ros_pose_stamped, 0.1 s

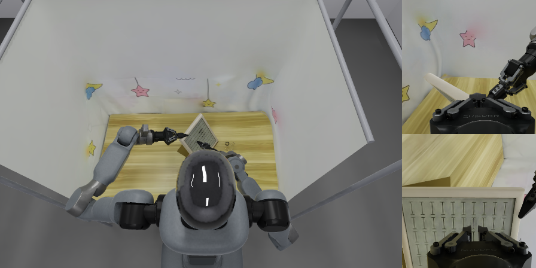R 422 25 146, 66 57 -49, 27 44 86, 12. L 436 84 212, 20 -93 -30, -98 -20 -2, 0. Camera -153 9 1331, 47 0 -88, 0 -100 0
right_pose: {position: {x: 0.4217, y: 0.0254, z: 0.1463}, orientation: {x: 0.296, y: 0.812, z: 0.438, w: 0.246}}
right_gripper: {position: 0.0118}
left_pose: {position: {x: 0.4357, y: 0.0841, z: 0.2123}, orientation: {x: 0.621, y: -0.512, z: 0.465, w: 0.369}}
left_gripper: {position: 0.0000}

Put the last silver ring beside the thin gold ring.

right_pose: {position: {x: 0.4281, y: 0.0307, z: 0.1412}, orientation: {x: 0.293, y: 0.814, z: 0.437, w: 0.247}}
right_gripper: {position: 0.0130}
left_pose: {position: {x: 0.4337, y: 0.0857, z: 0.2045}, orientation: {x: 0.627, y: -0.512, z: 0.456, w: 0.369}}
